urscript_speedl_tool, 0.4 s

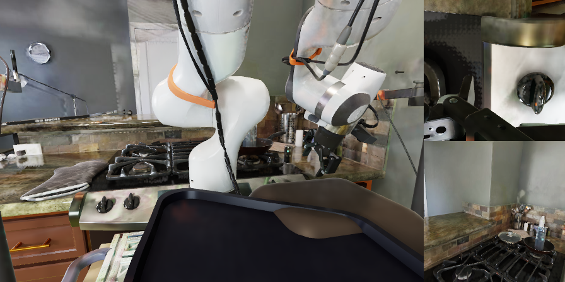R 331 237 708, -11 86 50, 16 51 -85, 88. Camera 295, 0 20 98, 100 2 0

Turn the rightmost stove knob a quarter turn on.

speedl(in_tool([-0.001, 0.001, 0.000, 0.00, 0.00, 0.00]), a=5)
rq_move(1)
